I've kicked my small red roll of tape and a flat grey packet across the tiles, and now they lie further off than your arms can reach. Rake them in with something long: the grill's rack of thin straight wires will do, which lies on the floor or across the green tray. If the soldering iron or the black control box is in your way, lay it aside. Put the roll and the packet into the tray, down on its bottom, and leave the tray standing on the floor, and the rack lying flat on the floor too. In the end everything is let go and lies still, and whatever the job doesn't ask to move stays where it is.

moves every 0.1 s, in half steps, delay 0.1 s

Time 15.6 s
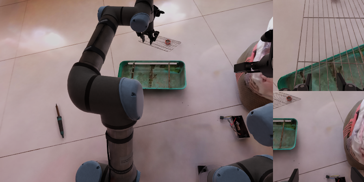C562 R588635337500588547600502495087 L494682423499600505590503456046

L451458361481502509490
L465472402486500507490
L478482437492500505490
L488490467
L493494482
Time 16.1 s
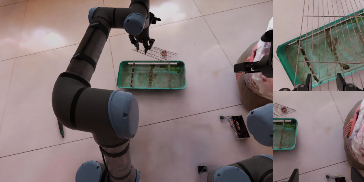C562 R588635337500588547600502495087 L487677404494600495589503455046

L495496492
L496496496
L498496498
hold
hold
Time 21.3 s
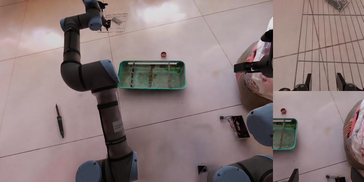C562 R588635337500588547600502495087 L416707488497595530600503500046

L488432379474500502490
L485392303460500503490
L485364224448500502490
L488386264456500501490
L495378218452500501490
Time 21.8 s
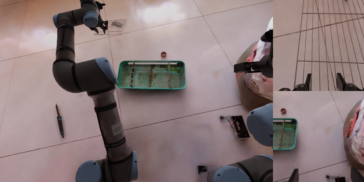C562 R588635337500588547600502495087 L415697467496599515600504499046

L498412288464500500490
L505406243458502501490
L505430305470502500490
L511426271464502500490
L514430267464502500490
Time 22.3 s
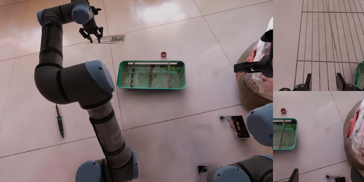C562 R588635337500588547600502495087 L415682432496600494600504498046

L514440293468502500490
L510456345478502499490
L505472403486502499490
L502484448494500500490
L500490474
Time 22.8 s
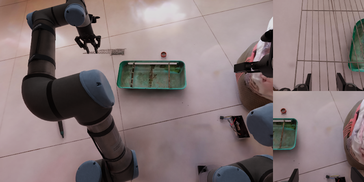C562 R588635337500588547600502495087 L417675405496598480600503496046

L499494486
L499496492
L500498496
hold
hold
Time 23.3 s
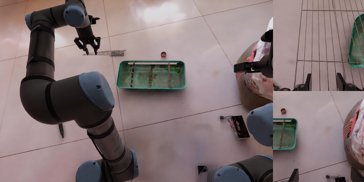C562 R588635337500588547600502495087 L417674402496598479600504497046

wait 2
L496502506
L491510513504500500490
L480522525508498499490
L467538538516498497490
L453554551522496497490
L440566564528494498490
L427574573534494498490
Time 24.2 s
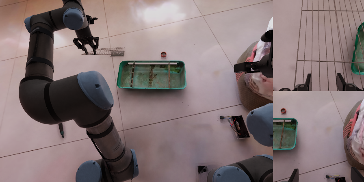C562 R588635337500588547600502495087 L413677407496599485600503498046

L415580578540492499490
L403584581544492501490
L395584579546492503490
L389580574548494505490
L386574566551494507490
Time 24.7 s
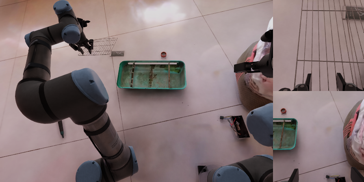C562 R588635337500588547600502495087 L400689418496600506600503503046

L384568556551496507490
L385560546551496509490
L390550534549496511490
L395540523547496513490
L405532512545498513490
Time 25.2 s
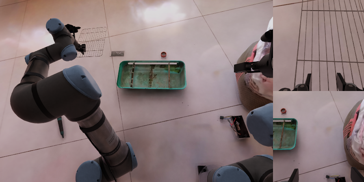C562 R588635337500588547600502495087 L382698427492594532600506507046

L414524506541498513490
L426518499535498512490
L438514496529498512490
L451510493523500510490
L466508494517500507490
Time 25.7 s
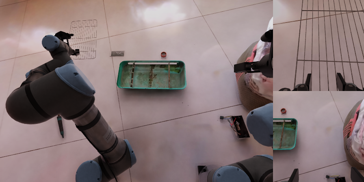C562 R588635337500588547600502495087 L370701428485585550599511510046

L480506495510500505490
L490506497506500502490
L496504498
L498504498
L500504500
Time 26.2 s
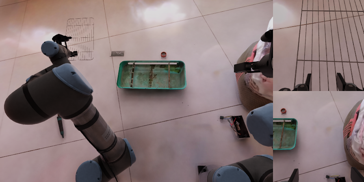C562 R588635337500588547600502495087 L366702427483581555598513511046

L500504500
hold
hold
hold
hold
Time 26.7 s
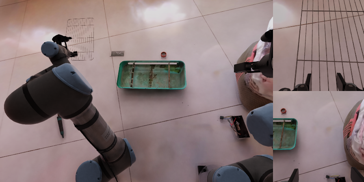C562 R588635337500588547600502495087 L366702427483581556599513511046

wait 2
L490546475498500496490
L476644415495500488490
L472732354493498480490
L477710365493498482490
L489694362495498482490
L498626404497498486490
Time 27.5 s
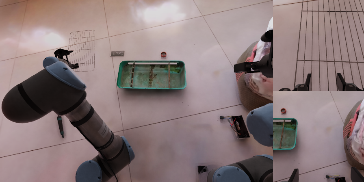C562 R588635337500588547600502495087 L363723415488584553599507511046

L502578438497498492490
L502542466
L501520484
L501510492
L500504496
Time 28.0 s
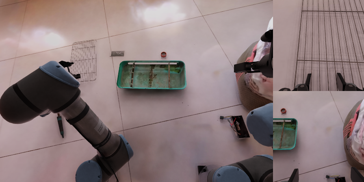C562 R588635337500588547600502495087 L363736405491585552599503512046

L500502498
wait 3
L500502500
L500506500
L500506500500500500514
L500506500500500500506
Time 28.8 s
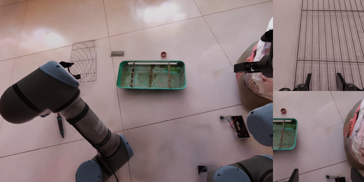C562 R588635337500588547600502495087 L363736405491585552599503512046

L500504500500500500506
L500502500500500500506
L500498500
L500494500
L500482500
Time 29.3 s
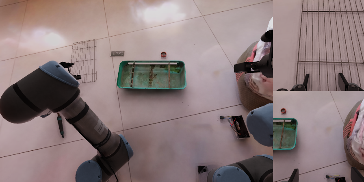C562 R588635337500588547600502495087 L363737405491585552599503512052

L500470500
L500470500
L500462502500500500523
L500458502500500500523
L498454502502500500523
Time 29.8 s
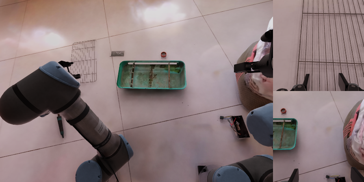C562 R588635337500588547600502495087 L363734405491585551599503512052

L500450502502500500523
L500450502502502500508
L500460502
L500472502
L498482502
